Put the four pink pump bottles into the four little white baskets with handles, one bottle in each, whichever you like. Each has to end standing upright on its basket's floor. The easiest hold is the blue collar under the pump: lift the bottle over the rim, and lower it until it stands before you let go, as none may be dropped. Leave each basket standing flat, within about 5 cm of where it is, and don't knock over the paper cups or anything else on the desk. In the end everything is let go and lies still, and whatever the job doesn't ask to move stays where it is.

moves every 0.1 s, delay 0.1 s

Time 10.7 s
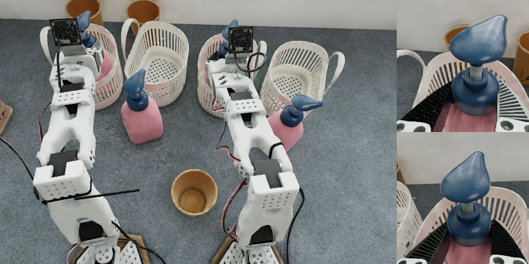C565 R519610342491539592599499510035 L455609344481536591598503519034

R499503501501500501525 L496506499499498498525
R500501500500500501525 L496502499500498498525
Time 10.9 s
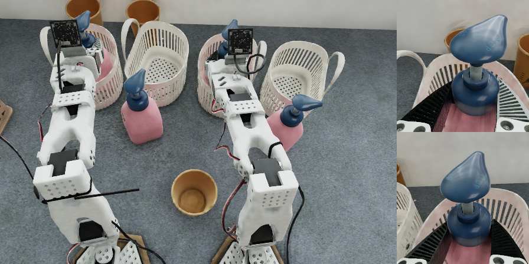C565 R519610342490536593599500511037 L455609344481534592598503520037

R500500500500500500519 L496502498499498499519
R500500500500500500505 L496502498
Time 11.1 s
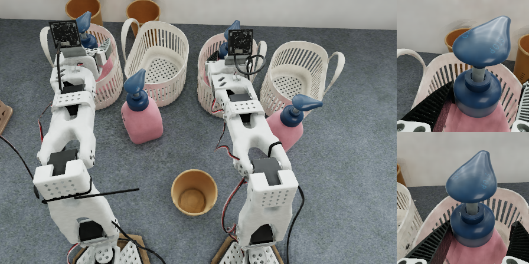C565 R519610342490537593599500510056 L455609344481534592598502520056

L496502498
L496503498
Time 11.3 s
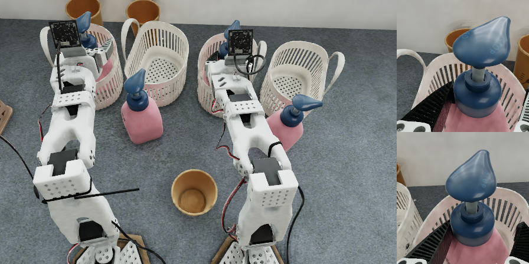C565 R519610342490537593599500510058 L455609344481534592598502520058

L496502499
R493496496497499502500 L496498494498498498500
R487493492494498504500 L496495489496497496500
R485488485492498506500 L497492482495496493500
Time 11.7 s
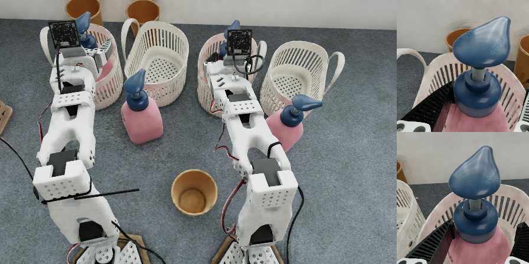C565 R517610341489540591599503511058 L454609343480535592598501521058

R486483480491499507500 L498491477495495493500
R490476468492500507500 L506486471495498494500
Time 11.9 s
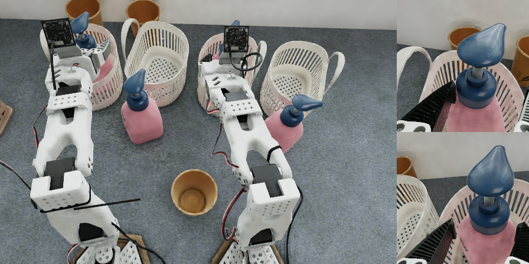C565 R515609339487544589599507511058 L454607341480537591598498522058

R494470459494500506500 L514481466496500494500
R507473463498502503500 L516480471498502496500
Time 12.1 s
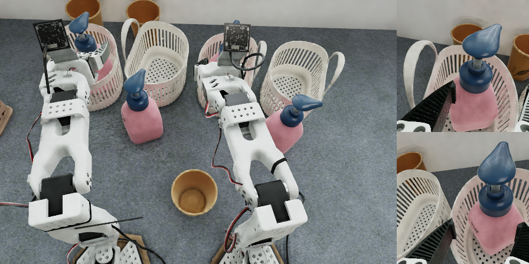C565 R513605333484549585599512511058 L455604335480540589597495524058

R516479471501504501500 L517486477498503498500
R521484473501506499500 L516487479499504498500
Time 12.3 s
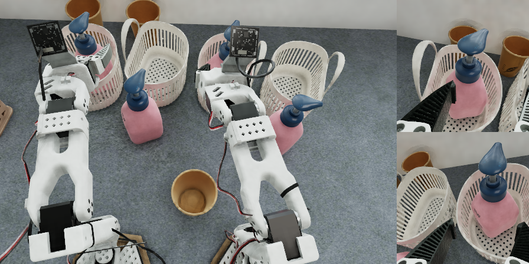C565 R513599323484551585598515510058 L459598328483540590597492522058

R516488482502505499500 L511492485
R517490482503505499500 L511493484500503499500
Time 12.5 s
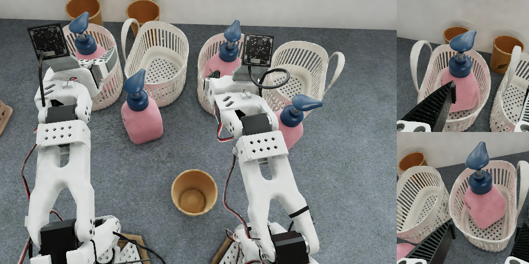C565 R516596319486551585599515507058 L462595325485540590598492520058

R522490476503507498500 L514492479500504500500
R525487473505508497500 L516489477501505500500
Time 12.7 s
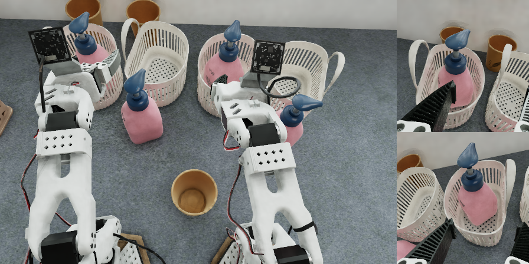C565 R520594315490549586599515503058 L464592321488539591598491517058

R517491482503506497500 L510495485499503500500
R518494482504507497500 L511500483499505502500
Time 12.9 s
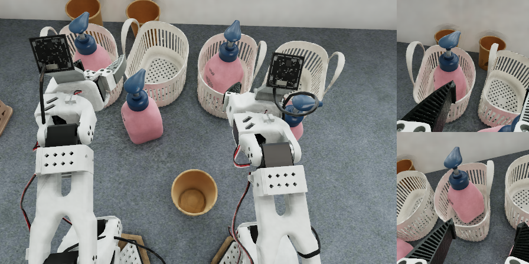C565 R525592310495547588599514498058 L467589317491537592599491513058

R523496478504509495500 L515503477500507503500
R524495477505510494500 L516503476500508503500
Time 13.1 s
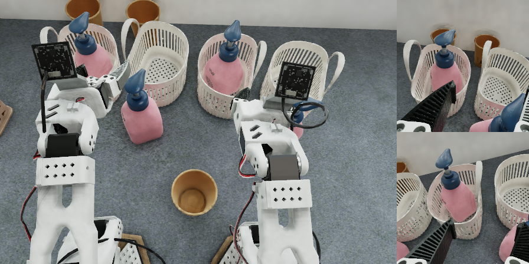C565 R528591307500545589599512494058 L470589313494536593599492510058

R515497485503507496500 L509505485499505503500
R512498488503506497500 L507505487499504503500
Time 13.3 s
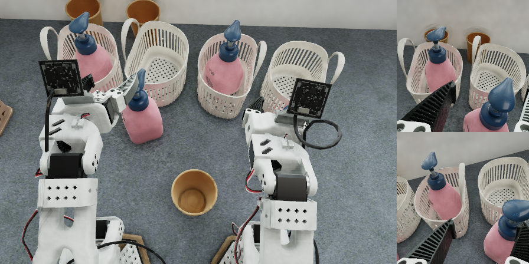C565 R532590303507542590599509488058 L473589309498534594600494505058

R514500488503507496500 L508507486499505503500
R513500489503506496500 L508506487499505503500
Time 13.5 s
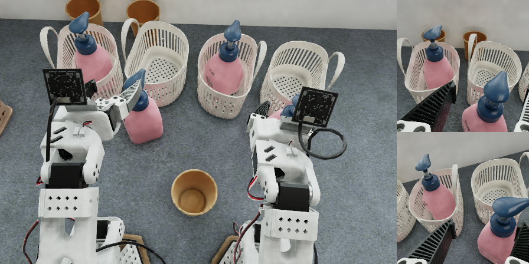C565 R534590301510541591599508486058 L474589307499534594600495503058

R511500491502505497500 L506507489498504502500
R509500492501505497500 L505506491499503502500
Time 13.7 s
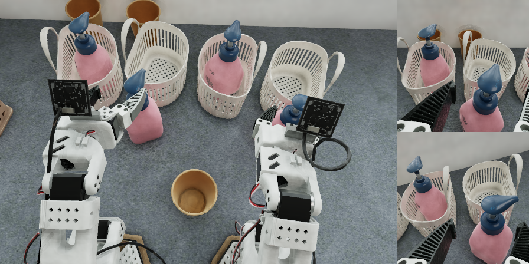C565 R537590299516538591598506481058 L476589304503533594600497498058

R507500493501504497500 L504506493499503502500
R506500494501503497500 L503505493498503502500
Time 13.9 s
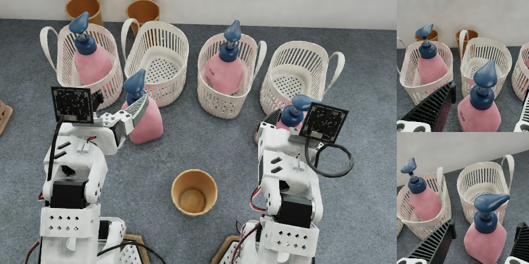C565 R538590298519537591597505478058 L477590303504532595600498496058

R507501494501504498500 L503505493498503502500
R507501494501504498500 L504506493499503501500
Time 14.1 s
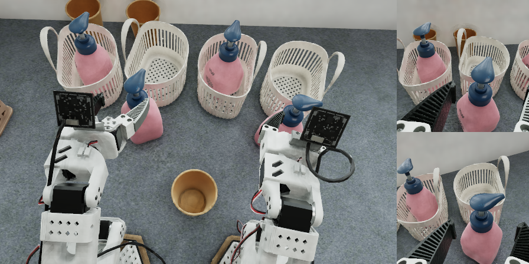C565 R539591297521536591597504476058 L477590302506532595600499494058

R505500495501503498500 L503506494
R503500496 L501505496
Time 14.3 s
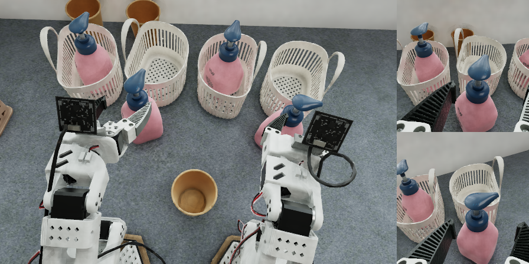C565 R540591296523535591597503474058 L478590301507531595600500493058

R502500498 L501504498
R501500499 L500504499
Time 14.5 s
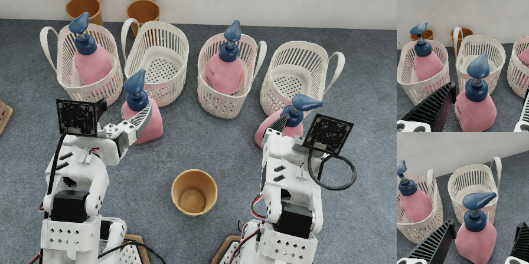C565 R541591296524534591596503473058 L478591300508531595600500492058

L500504499
R501500498 L500504499
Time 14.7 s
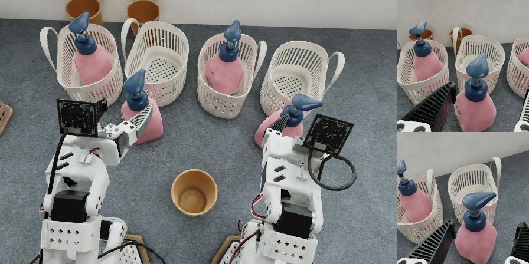C565 R541591296524535591596503473058 L478591300508531595600500492058

R501500499 L500504499
L500504499
L500504499
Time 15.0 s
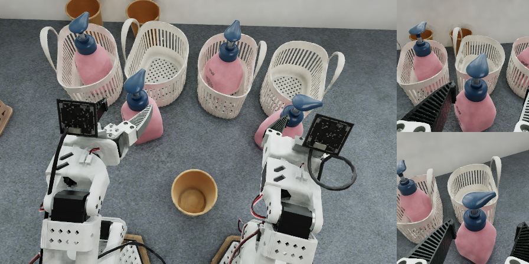C565 R541591295524535591596503473058 L478591300508531595600500492058

R502500499 L500503499
hold
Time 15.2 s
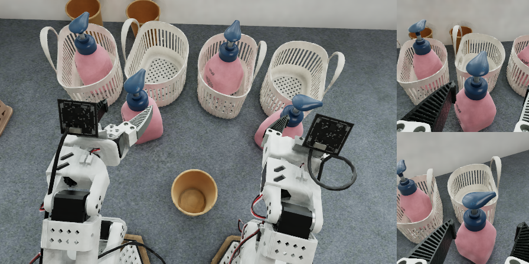C565 R541591295524535591596503473058 L478591300508532594600500492058

hold
hold
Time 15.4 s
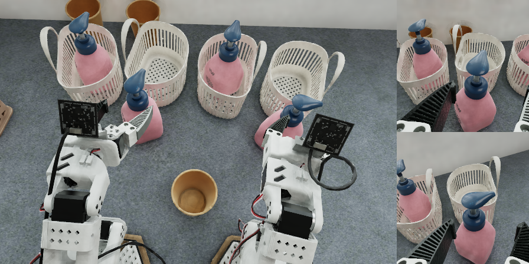C565 R541591295525535590596502473058 L478591300508533594600500492058

hold
hold
hold
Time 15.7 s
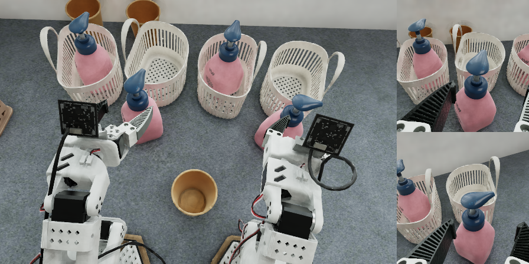C565 R541591295525535590596502473058 L478592300508533594600500492058

R499508504500498500500 L498508504500499501500
R498516508500497500500 L496516508500498501500
R498525514499496500500 L495523513500497501500
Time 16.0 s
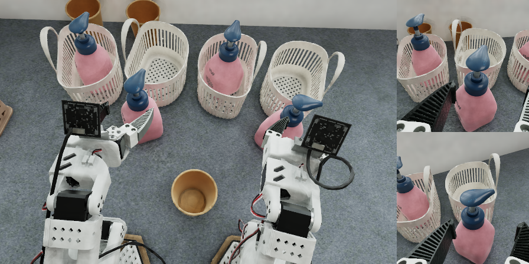C565 R542593296525536590596502473058 L479594301508534594600500492058

R498530517499496501500 L494528516499497501500
R498523511498497501500 L495521511498497501500
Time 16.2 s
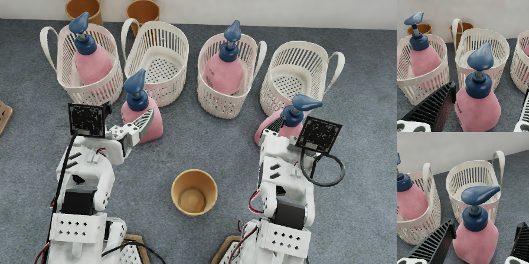C565 R542598299523534591597502475058 L478598303507532595600501493058

R502520511498500501500 L498519512498499500500
R506520516 L501521517
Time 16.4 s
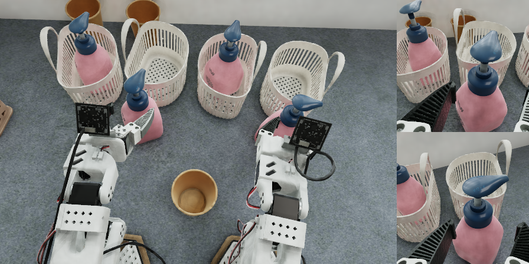C565 R542602301522534591597502476058 L478602306506532594600501493058

R510522514497503500500 L505521516499501500500
R512516511498504500500 L508513514500503499500
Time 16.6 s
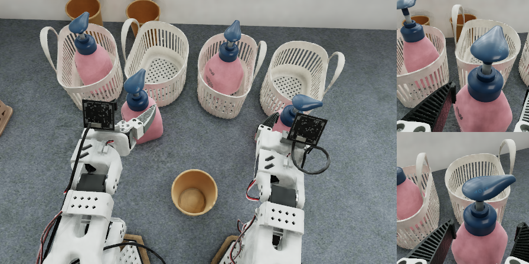C565 R543605305523533592597502475058 L478606309506532594600501493058

R510510509499503500500 L507508512
R507507507 L505504510500502499500
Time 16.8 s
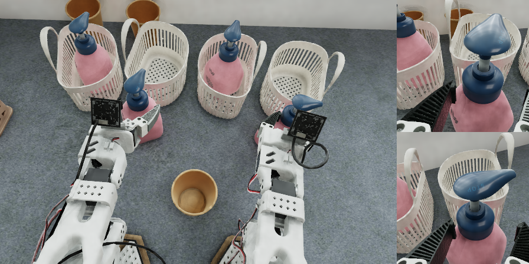C565 R545608307524534591596501474058 L479609311508533594600501492058

R505503506500501499500 L504500508
R504502504 L503500506
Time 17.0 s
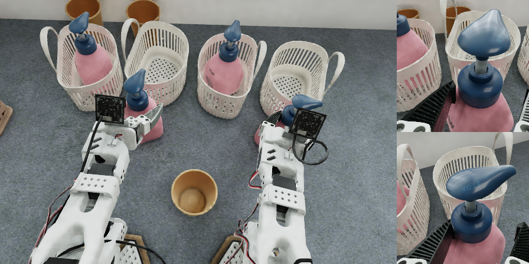C565 R546610308526535590596501472058 L480610313509534594600501490058

R502501502500500500465 L501499504501500499465
R501499501500500500465 L500498502501500500465
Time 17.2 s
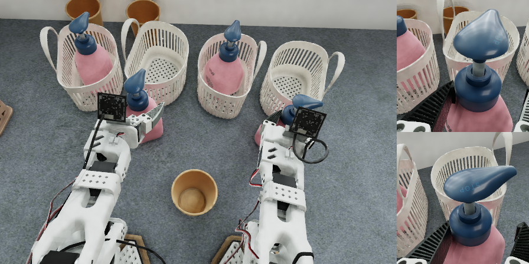C565 R547610309527535590596501472054 L481611314510534593599501489053

R500499501500500500475 L500498502502500500476
R500499501500500500489 L500498502501500499488
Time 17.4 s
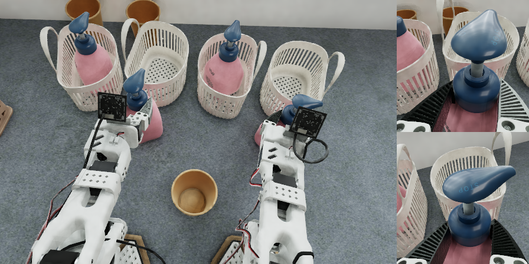C565 R547610309527535590596501471035 L481611314510534593599501489036

R500499501501500500489 L500498502501500499488
R500498501501500500490 L500499502501500499489
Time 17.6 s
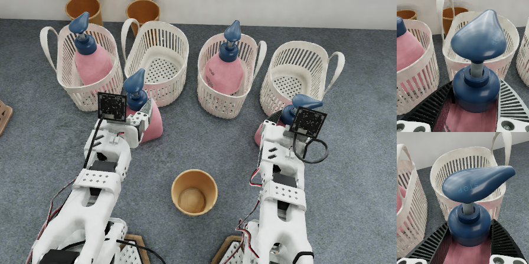C565 R547610309527535590596501471035 L481611314510534594599501489035

R497492500501499500490 L500491500
R493484499501497499490 L501483499502501500490
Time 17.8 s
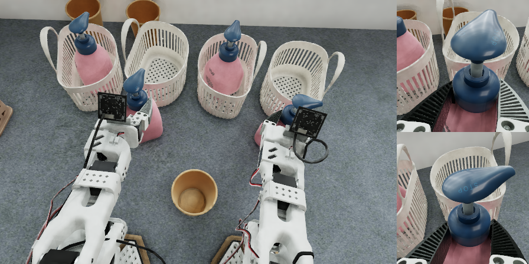C565 R547610309527535590596501471035 L481611314510535593599501489035

R490472496501496500490 L503471495
R488462495503496500490 L504460494503502499490
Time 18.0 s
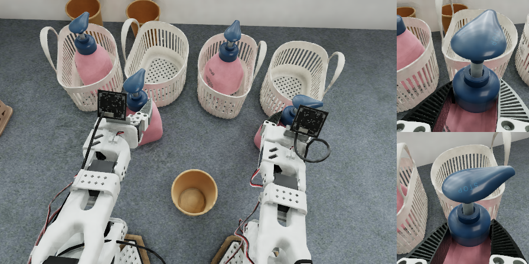C565 R547609308526537589596500471035 L481610313510537592599501489035

R489452498504496500490 L505451497503503499490
R491447501503497500490 L506446499503503498490
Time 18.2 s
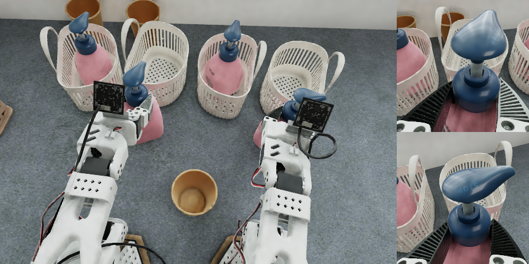C565 R544601306524538589597500474035 L483602311512538592599501486035

R494448507504498500490 L507447504505503498490
R497456511 L507454509503503499490
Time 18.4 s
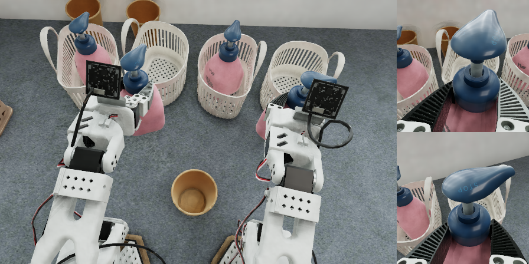C565 R543590307523536591597500475035 L484590311515535592599501484035

R503465518501501501490 L507465518
R509469524501502500490 L506468524503501499490
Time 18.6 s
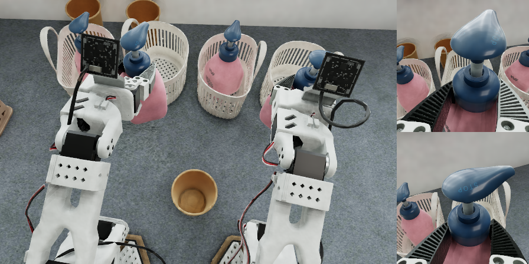C565 R543581309523535591597500476035 L485583313516536592598501482035

R514481529501503500490 L506479528503500499490
R516489531502503500490 L506486530504500499490
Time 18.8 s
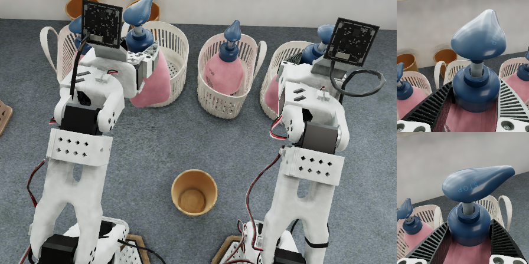C565 R544576314523535591597500475035 L487578318517535592598501481035

R514495528501503500490 L505491527
R512497525 L503495524503499499490
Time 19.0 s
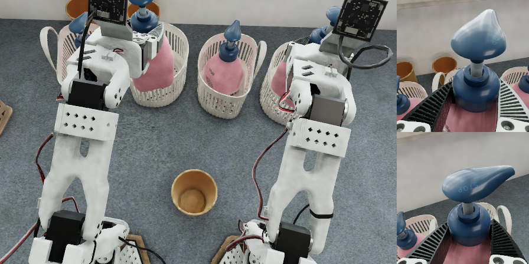C565 R547576319525536590596500473035 L488576323517534592598501481035

R510500522503501499490 L502498522503499499490
R509501519 L501500519503499499490
